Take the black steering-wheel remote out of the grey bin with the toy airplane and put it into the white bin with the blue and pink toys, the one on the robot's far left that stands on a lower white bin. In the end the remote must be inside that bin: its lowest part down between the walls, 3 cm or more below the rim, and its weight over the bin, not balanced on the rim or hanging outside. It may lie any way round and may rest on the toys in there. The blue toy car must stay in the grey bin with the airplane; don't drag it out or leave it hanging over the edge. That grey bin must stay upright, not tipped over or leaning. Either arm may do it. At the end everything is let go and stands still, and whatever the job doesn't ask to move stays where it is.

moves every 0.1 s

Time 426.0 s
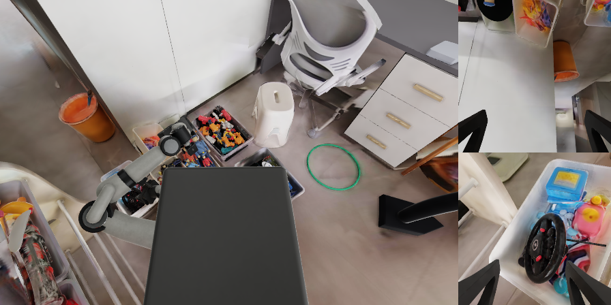C559 R390767353415551512526521594062e507761325 L441692393450571549431502428089e409663296

done
